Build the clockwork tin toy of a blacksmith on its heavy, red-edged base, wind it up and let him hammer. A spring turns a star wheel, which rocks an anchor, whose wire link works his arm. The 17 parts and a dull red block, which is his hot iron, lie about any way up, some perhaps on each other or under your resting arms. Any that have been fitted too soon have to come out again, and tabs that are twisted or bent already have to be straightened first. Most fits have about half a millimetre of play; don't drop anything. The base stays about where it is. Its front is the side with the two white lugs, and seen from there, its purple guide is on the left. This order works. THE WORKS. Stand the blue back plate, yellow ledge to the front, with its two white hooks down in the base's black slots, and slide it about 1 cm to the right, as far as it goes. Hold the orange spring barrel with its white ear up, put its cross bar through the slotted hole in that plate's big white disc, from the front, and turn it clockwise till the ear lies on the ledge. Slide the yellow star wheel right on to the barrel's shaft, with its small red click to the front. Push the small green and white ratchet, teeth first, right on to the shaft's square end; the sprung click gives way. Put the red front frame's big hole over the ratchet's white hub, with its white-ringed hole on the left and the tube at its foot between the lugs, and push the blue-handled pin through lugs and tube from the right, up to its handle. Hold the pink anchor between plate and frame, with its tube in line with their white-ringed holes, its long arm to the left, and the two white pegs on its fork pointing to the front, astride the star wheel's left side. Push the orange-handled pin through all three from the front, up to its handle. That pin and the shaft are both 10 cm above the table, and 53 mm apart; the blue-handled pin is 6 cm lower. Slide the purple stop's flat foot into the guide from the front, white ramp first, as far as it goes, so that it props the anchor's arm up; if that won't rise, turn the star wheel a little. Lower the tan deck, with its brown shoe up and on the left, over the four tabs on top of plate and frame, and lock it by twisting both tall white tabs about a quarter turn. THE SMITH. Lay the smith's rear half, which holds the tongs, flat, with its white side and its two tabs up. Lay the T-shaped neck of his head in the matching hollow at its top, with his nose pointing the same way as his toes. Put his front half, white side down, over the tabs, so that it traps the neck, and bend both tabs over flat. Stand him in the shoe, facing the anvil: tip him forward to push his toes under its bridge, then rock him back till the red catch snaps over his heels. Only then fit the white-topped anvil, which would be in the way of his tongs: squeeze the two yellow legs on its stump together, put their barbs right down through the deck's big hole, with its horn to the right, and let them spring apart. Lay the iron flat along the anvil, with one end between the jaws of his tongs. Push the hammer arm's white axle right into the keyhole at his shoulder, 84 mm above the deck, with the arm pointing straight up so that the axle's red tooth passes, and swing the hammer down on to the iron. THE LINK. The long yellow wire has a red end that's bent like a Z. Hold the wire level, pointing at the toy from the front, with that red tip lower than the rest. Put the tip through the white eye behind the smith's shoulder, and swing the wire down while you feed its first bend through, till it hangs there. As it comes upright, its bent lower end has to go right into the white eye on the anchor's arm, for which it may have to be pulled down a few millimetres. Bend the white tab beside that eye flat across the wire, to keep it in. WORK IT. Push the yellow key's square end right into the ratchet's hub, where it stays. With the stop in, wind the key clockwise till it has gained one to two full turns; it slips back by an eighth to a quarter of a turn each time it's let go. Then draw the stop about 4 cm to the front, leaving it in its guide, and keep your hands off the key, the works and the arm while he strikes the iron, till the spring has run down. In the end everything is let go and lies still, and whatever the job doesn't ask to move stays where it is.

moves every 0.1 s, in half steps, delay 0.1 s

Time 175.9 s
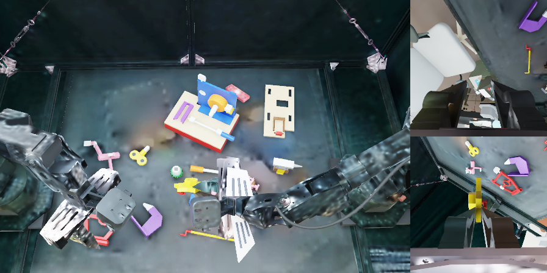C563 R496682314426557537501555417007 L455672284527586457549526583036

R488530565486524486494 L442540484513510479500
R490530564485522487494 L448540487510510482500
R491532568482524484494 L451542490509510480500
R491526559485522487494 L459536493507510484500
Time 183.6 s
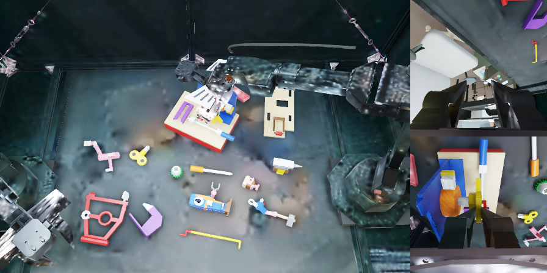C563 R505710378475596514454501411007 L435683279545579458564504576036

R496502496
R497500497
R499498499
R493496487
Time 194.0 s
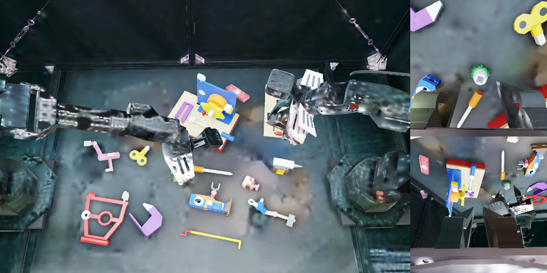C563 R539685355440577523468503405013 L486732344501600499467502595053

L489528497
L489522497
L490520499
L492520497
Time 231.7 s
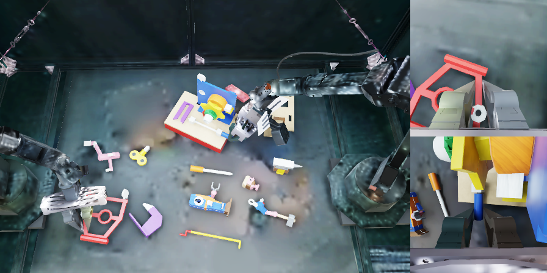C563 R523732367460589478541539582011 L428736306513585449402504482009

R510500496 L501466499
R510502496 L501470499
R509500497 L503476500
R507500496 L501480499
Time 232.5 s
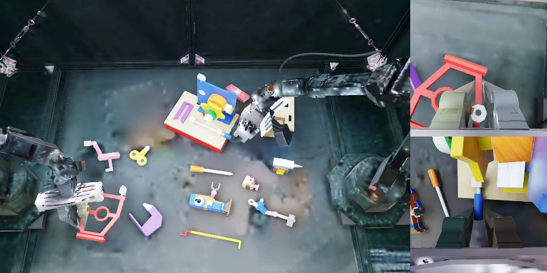C563 R524732366461589478541539582011 L427730306513585449402505482009

R510502496 L503496500
R507502496 L503496500
R506502497
R506502497
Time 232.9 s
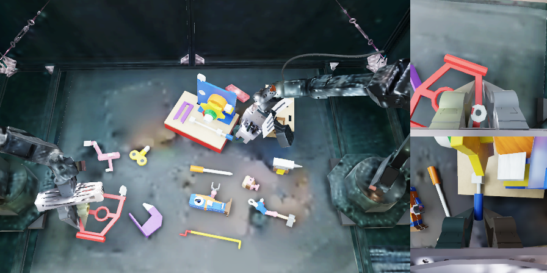C563 R525732365460589478541539583011 L428729306513585449402505483009

R504502499
hold
hold
hold
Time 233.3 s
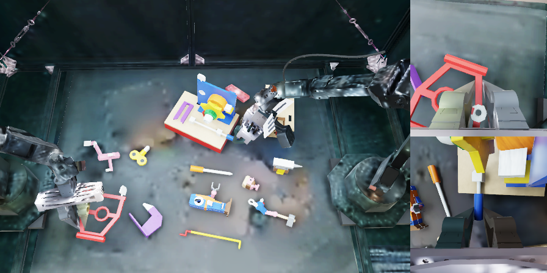C563 R526732365460589478541539583011 L428729306513585448402505483009

R513500496 L530492502503500486491
R523502489 L561484502506502472491
R518500490 L555486502506502472491
R521502490 L557484500507504470491
R526500489 L566480502510504468491
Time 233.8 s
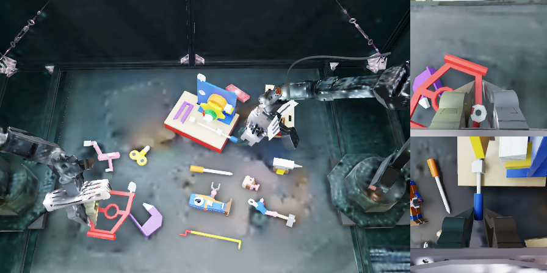C563 R529732363461589478541539583011 L436727306525583451403519483009

R521500490 L555484502509504475491
R520500489 L558482505510502473491
R523500489 L565478506513502468491
R520502492 L555480505510502473491
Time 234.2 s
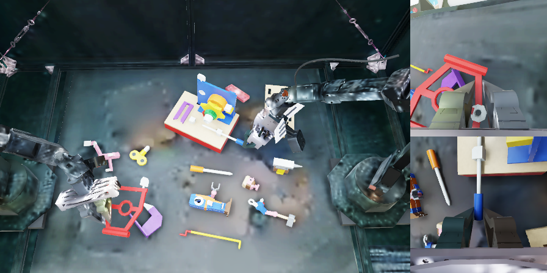C563 R533732361461589478541539583011 L446723307539580455408536485009

R521502490 L557476506513500473491
R526502489 L565470509516500470491
R518500490 L554474506514502475491
R520500492 L555472510516500473491
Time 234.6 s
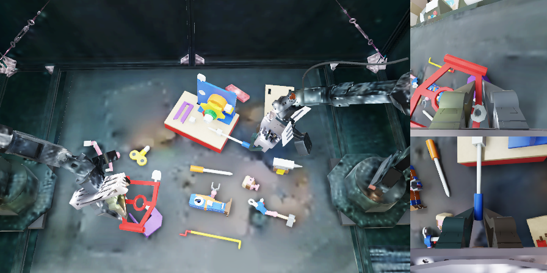C563 R537732359460589478541539583011 L456719309552576461416552488009

R524502487 L562466515520498469491
R520502492 L552470510516498476491
R518502490 L552466513519496476491
R520502489 L559460517523496472491
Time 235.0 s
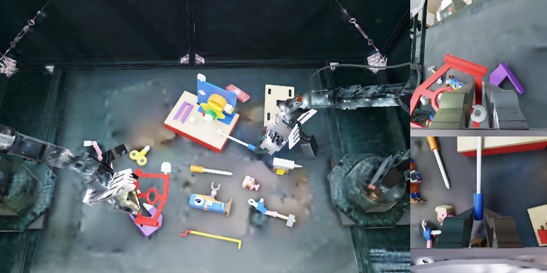C563 R541732357460589478541539583011 L466714311564570469425565491009

R516502493 L548468515520498478491
R511502494 L548464517523496478491
R511502494 L555456522528494475491
R509502497 L542464517523496480491
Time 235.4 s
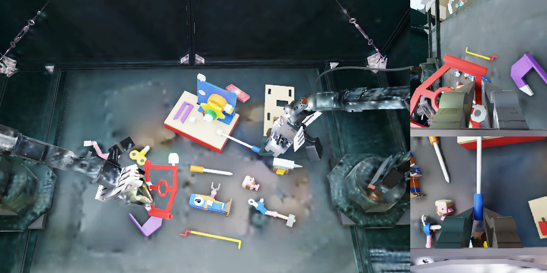C563 R543732356460589478541539583011 L473709314573565477433574496009

R504502499 L542460520526492480491
L545454526530490479491
L549444533538486479491
L545444537537480483491
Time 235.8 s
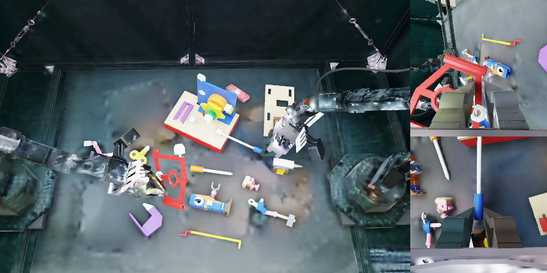C563 R544732355460589478541539583011 L482701319583556493445583508009

L535448538537476489491
L527450538537478492491
L517454537538478499491
L510456535540478503491
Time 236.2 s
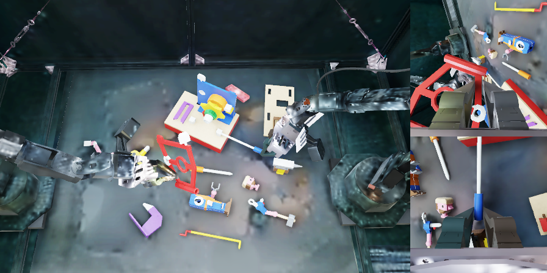C563 R544732355460589478541539583011 L488692326585549516448583520009

L500468534540476509491
L494474534538476513491
L493492541537476517491
L494502548535478516491
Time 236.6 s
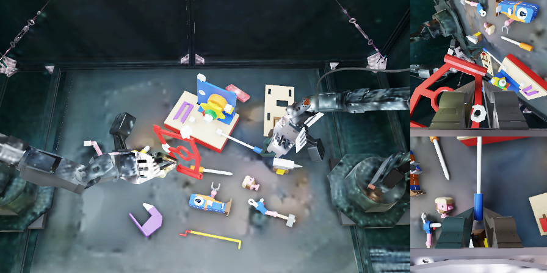C563 R544732355460589478541539582011 L487688333578549539439574529009

L501518558535478513491
L507528564538480510491
L508520554530484504491
L509520558530486502491
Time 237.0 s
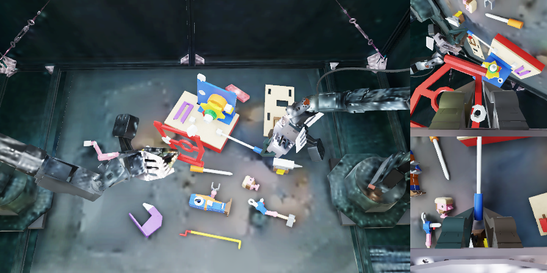C563 R544732355460589478541539583011 L487693341568546558429563533009

L511528565531488500491
L512528564531490500491
L508534565533492502491
L507542564534494500491
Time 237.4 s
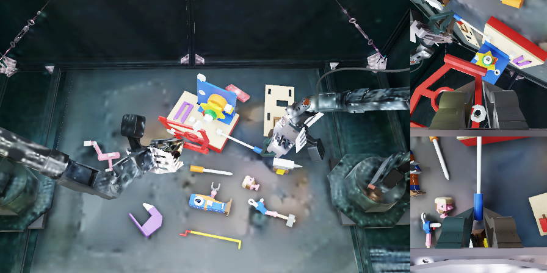C563 R544733355460589478541539583011 L489698350563537568427558536009

L507544564534494500491
L507548561534500500491
L507552555531504500491
L502538542525504500491
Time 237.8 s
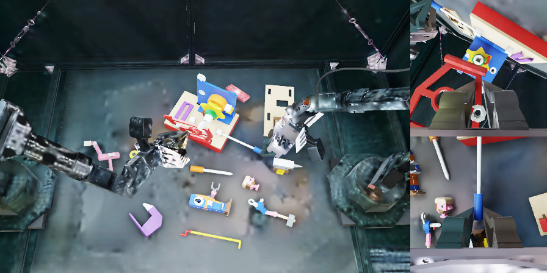C563 R544733355460589478541539583011 L492708361561523576426552543009

L504532535521504502491
L504530530517506500491
L503526528514504500491
L500516523511502500491
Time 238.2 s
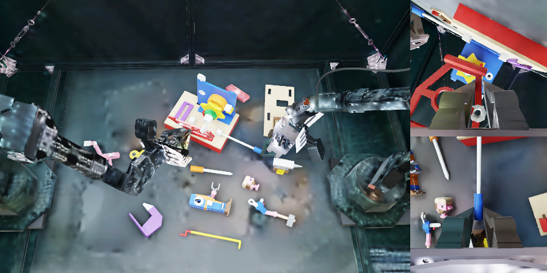C563 R544733355460589478541539583011 L493716367562516577427547550009

L503510520508502500491
L507504518506502500491
L507498518
L507498516
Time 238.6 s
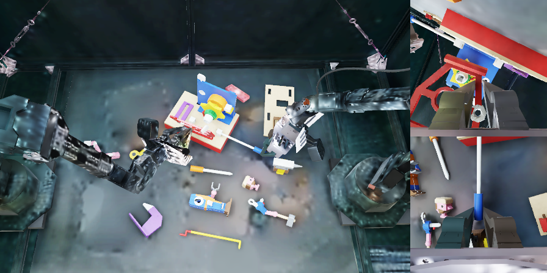C563 R544733355460589478541539583011 L494720370563514577427545551009

L508498514
L508498514
L507500516
L506496511
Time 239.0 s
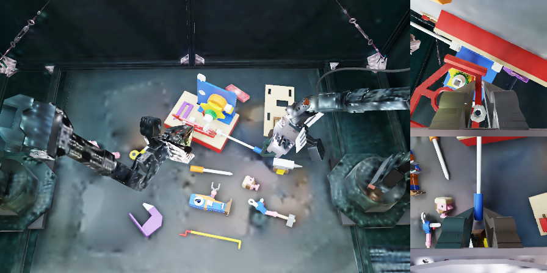C563 R544733355460589478541539583011 L495721372563514577427545551009

L503492509
L501488504
L501488501
L499488504
L501488504
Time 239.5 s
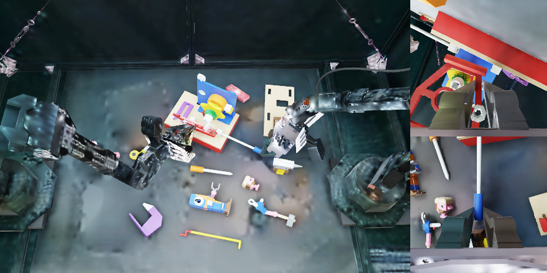C563 R544733355460589478541539583011 L495722373563514576427545551009

L500488503
L499490501
L500490500
L500490500
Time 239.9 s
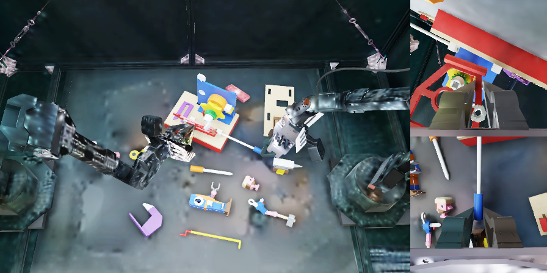C563 R544733355460589478541539583011 L495722373563513577427545552009

L500494500
hold
hold
hold
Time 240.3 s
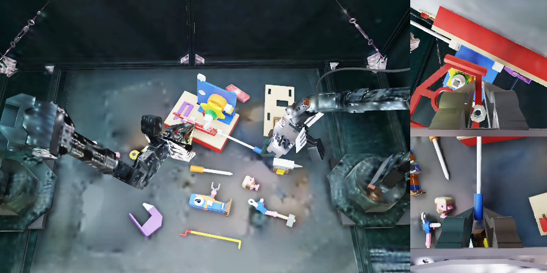C563 R544733355460589478541539583011 L496721373563513577428545552009

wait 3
L501504507
L503508511
L506510517
L507514516
L507518513
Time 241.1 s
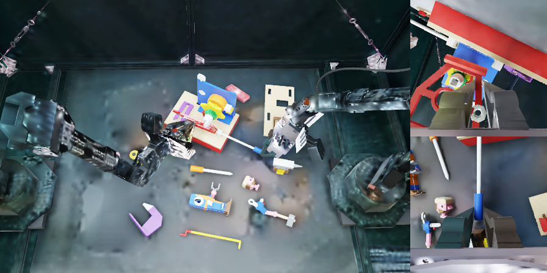C563 R544733355460589478541539583011 L496720375563512577428545553009

L503518511
L499514510
L497512508
L496514504500500506491
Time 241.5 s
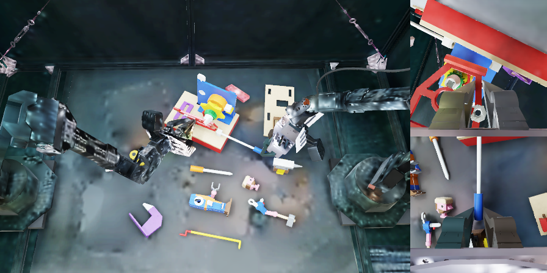C563 R544733355460589478541539583011 L496721377563512577428545553009

L496516501503500511491
L499514499506500514491
L499514499506500514491
L503516497506500514491
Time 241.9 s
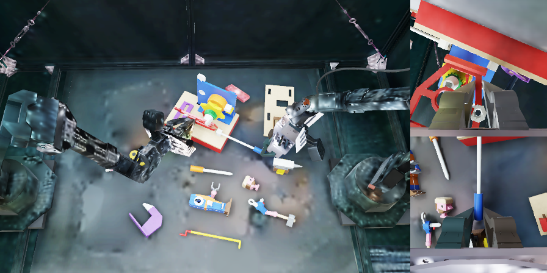C563 R544733355460589478541539583011 L495721377563512577426540554009

L506514494504500513491
L506518494500498508491
L506522494
L509526492
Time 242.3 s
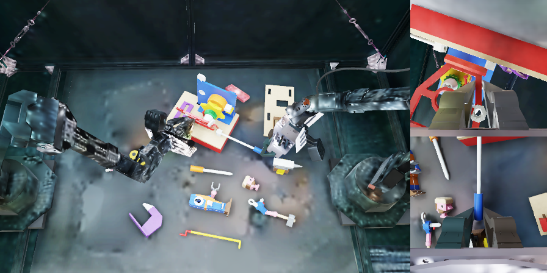C563 R544733355460589478541539583011 L495721378561513578423534554009

L507528490
L506528489
L506526489
L506526489
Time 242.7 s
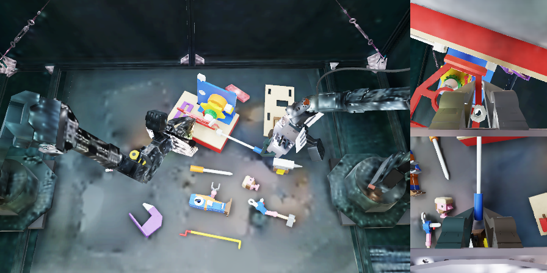C563 R544733355460589478541539583011 L496721378560512579423534554009

L504528490
L501526490
L503528489496502504491
L501526490496504504491
L503524489496504504491
L501526490496502504491
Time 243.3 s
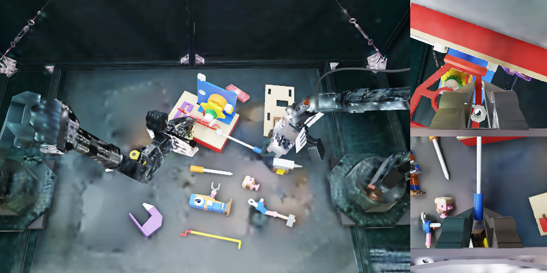C563 R544733355460589478541539583011 L496721378561512579423534554009

L500526492496502504491
L501526490496502504491
L501524490496502504491
L501526490496502504491
L501526490496502504491
L500518492497502500491
L499508493497502494491
L497502494499502490491
L499494496499502487491
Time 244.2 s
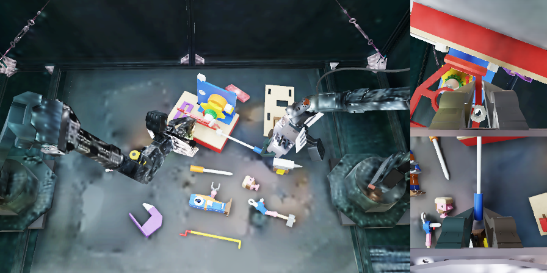C563 R544733355460589478541539583011 L497721378561510578424537554009

L501500490497502486491
L507504487494502486491
L506512489497502491491
L507516490
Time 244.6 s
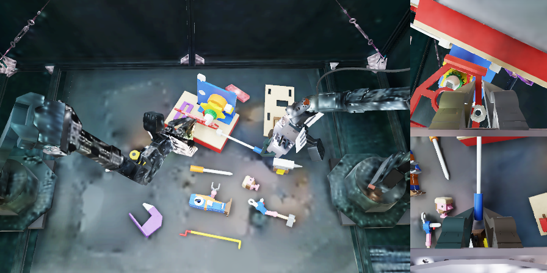C563 R544733355460589478541539583011 L496721378562507578427543553009

L506510492
L504504493
L507500493
L507500493
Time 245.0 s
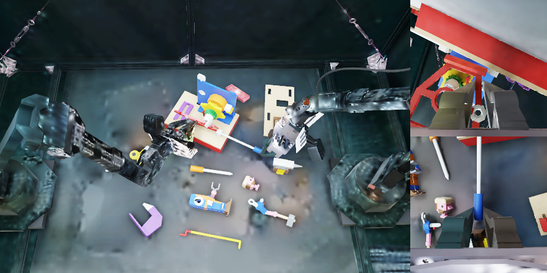C563 R544733355460589478541539583011 L497723377562507578428544554009

L504500493
L504500496
hold
hold
hold
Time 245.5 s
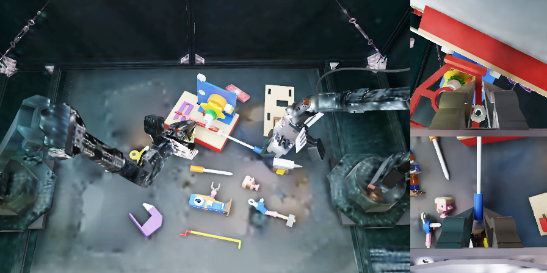C563 R544733355460589478541539583011 L497723377563507578428544554009

hold
L497500500
L494500503
L491500503
L487502504
L486502506
L486500508
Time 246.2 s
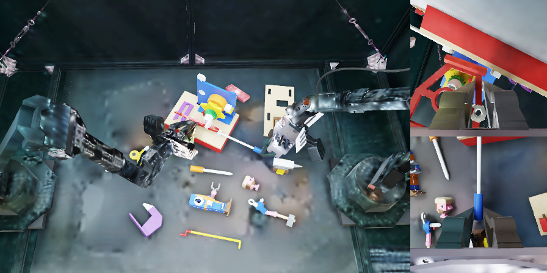C563 R544733355460589478541539583011 L497723376563506577429545554009

L484500510
L483500511
L484496513
L487496513
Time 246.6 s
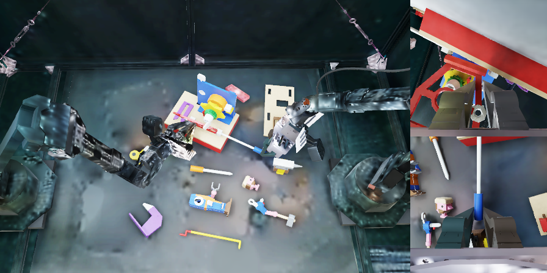C563 R544733355460589478541539583011 L496724376564506577429545555009

L489496511
L489496511
L490494510
L491494508
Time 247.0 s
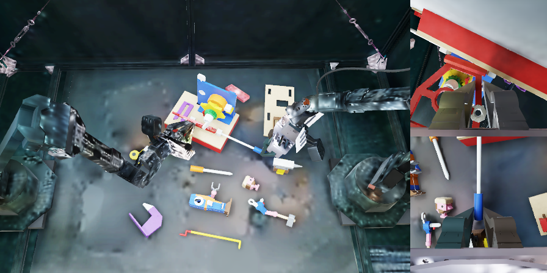C563 R544733355460589478541539583011 L495724376564507577429544555009

L493496510
L493498510
L494498508
L494500508
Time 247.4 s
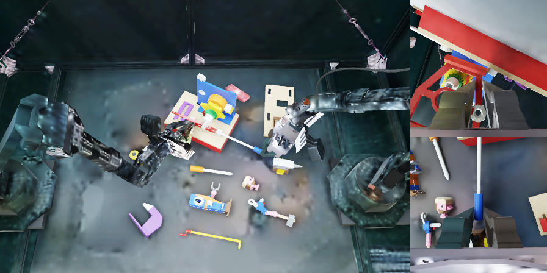C563 R544733355460589478541539583011 L495723376564506576430545555009

L497500508
L496502507
L496502507
L496502507
L496502507
L496502507
L497502506
L497502506
L497502506
L497502506
L497500506
L497502506
L497502506
L497502506
L497500506
L497502506
L499500504
L496502507
L499502507501498504491
L499500507504498510491
L499502507507498513491
L499504507507498513491
L499506507507496513491
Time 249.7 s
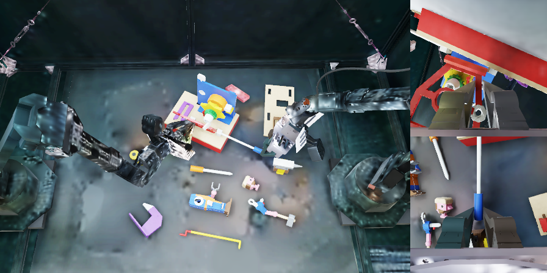C563 R544733355460589478541539583011 L496723376564507576428540557009

L499506507506496514491
L499508507504496510491
L497510506501496504491
L496510504
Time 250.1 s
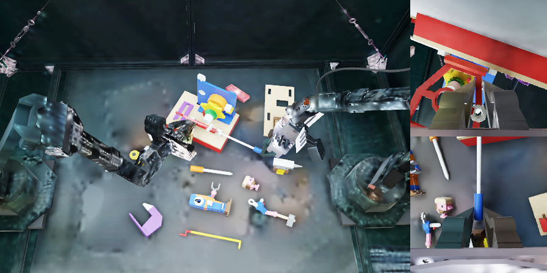C563 R544733355460589478541539583011 L496723376563508577426534558009

L497510503
L497510503
L496508504
L497510503
L496510504
L497510503
L497510503
L496508504
L496510504
L496508504
L496510501
L496508504
L496510501
L497506500503498506491
L499504501503496509491
L499502499504496510491
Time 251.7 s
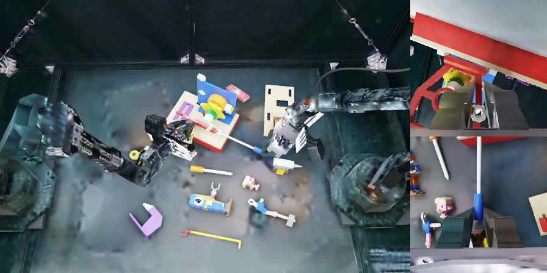C563 R544733355460589478541539583011 L496723377563508577425534557009

L499502499504496510491
L499504499503496509491
L497506500503496506491
L496508499500500503491
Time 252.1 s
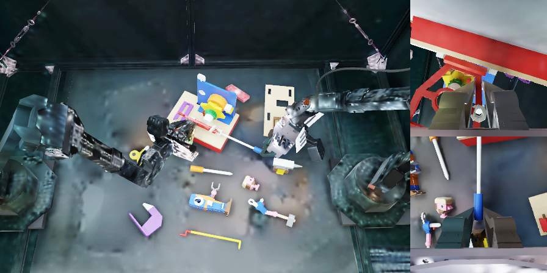C563 R544733355460589478541539583011 L497723377561509578423529557009

L499510499500502500491
L497512497499502499491
L497514497499500496491
L497514497
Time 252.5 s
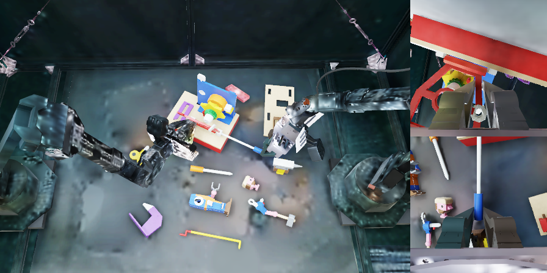C563 R544733355460589478541539583011 L496723377561509579423532556009

L497514497
L497516497
L497516497
L497516497
L497514497
L497516497
L497516497
L497516497
L497516497
L497516497
L497516497
L497516497
L497516497
R501498499 L497514497500502506491
R504500499 L500512497500504506491
R506500497 L499510499
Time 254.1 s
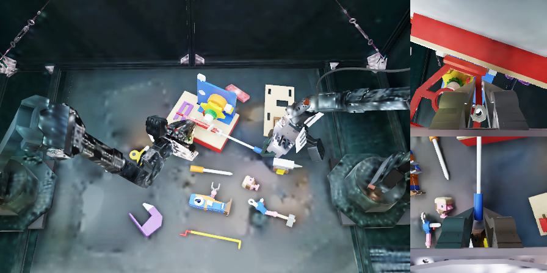C563 R544733355460589478541539583011 L496723377561508579424533556009

R507498496 L499508496
R507500496 L499510496
R506500497 L499510496
R504500499 L499510496
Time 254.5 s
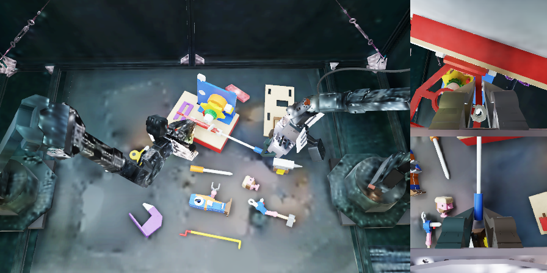C563 R545732355460589478541539582011 L497723377562508578424533556009

R504500499 L499510496
R503500497 L499510496
R503500497 L499506496
L499506496
L497504497
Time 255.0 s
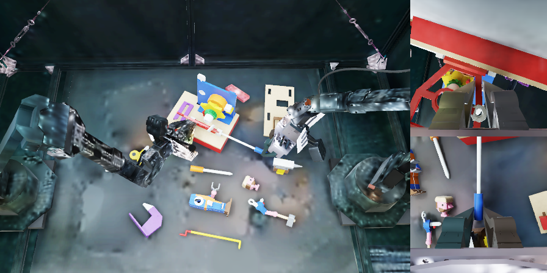C563 R545732355460589478541539582011 L496724377562509578424532557009

L499504499
L499504499
L499504496
L499504496
L499504499
L499504499
L499504499
L499504499
L500506500496498504491
L501508499489494508491
L503506500480494511491
L503508503474496514491
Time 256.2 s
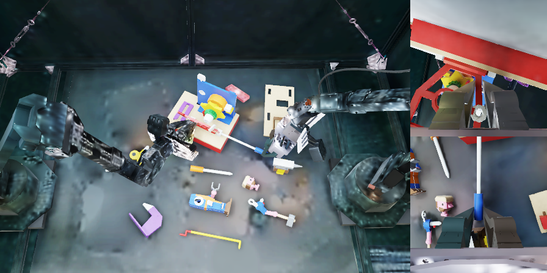C563 R545732355460589478541539583011 L497724377561513578423531555009

L503506500482498510491
L501508499490500504491
L500508497
L500506497
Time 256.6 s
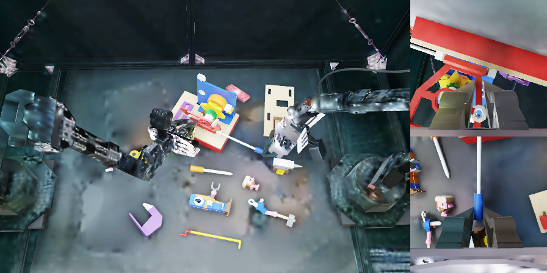C563 R545732355460589478541539583011 L497724378560523577421532552009

L501504499
L501504499
hold
L501502499487500507491
L501500501474500514491
L503500503467500518491
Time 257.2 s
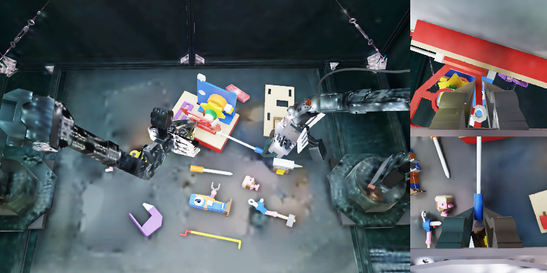C563 R545732355460589478541539583011 L497725377559528576420532550009

L504500504466500517491
L506500509474498511491
L506498509482498507491
L507498510490498501491
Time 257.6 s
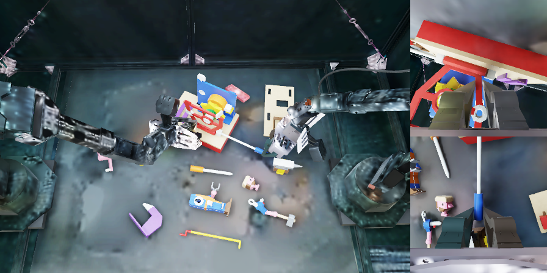C563 R545732355460589478541539583011 L497725378555546569417532545009

L508500511
L508498511
L507500510
L506500509
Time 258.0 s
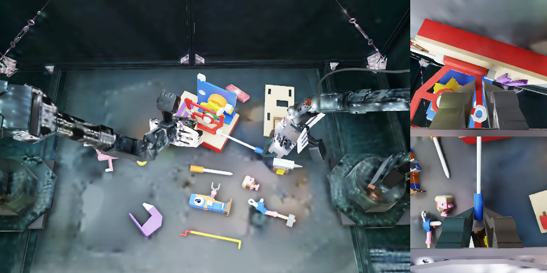C563 R545732355460589478541539583011 L498725379555549568416533543009

L506500509
L506500509
L506500509
L506500509
L506500509
L507500507
L507500507
L507500507
L506500509
L506498509
L506500509
L507500507
L504498510501500501491
L503496514501498504491
L506496514
L504496516
